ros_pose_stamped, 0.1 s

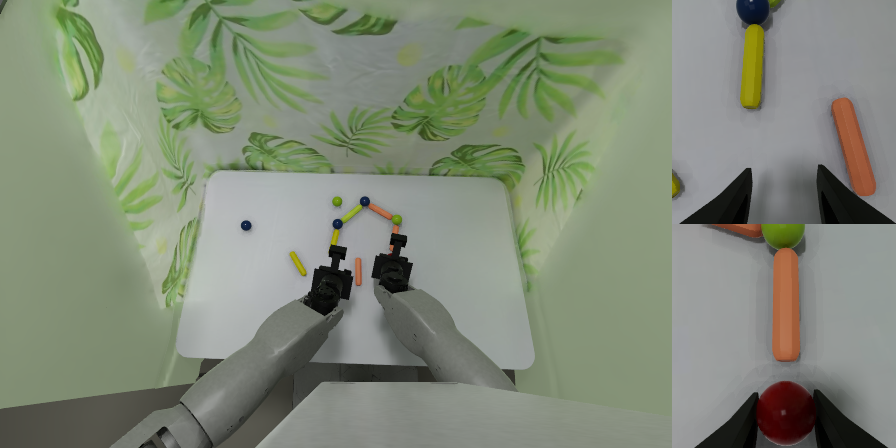R 449 -91 24, 61 -13 -78, -21 -98 0, 34. L 400 72 65, 59 -13 -79, -21 -98 0, 41. Base. Head 0 66. Camera 159 63 984, 39 1 -92, 0 -100 -1
right_pose: {position: {x: 0.4494, y: -0.0914, z: 0.0240}, orientation: {x: 0.938, y: -0.102, z: 0.329, w: 0.036}}
right_gripper: {position: 0.0335}
left_pose: {position: {x: 0.4005, y: 0.0720, z: 0.0653}, orientation: {x: 0.941, y: -0.102, z: 0.320, w: 0.036}}
left_gripper: {position: 0.0406}
base: {forward: 0.0000, left: 0.0000, turn_left: 0.000}
head: {pan: 0.001, tilt: 1.153}

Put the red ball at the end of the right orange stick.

right_pose: {position: {x: 0.4538, y: -0.0934, z: 0.0216}, orientation: {x: 0.938, y: -0.101, z: 0.330, w: 0.037}}
right_gripper: {position: 0.0232}
left_pose: {position: {x: 0.4004, y: 0.0721, z: 0.0652}, orientation: {x: 0.942, y: -0.101, z: 0.319, w: 0.036}}
left_gripper: {position: 0.0416}
head: {pan: 0.000, tilt: 1.155}
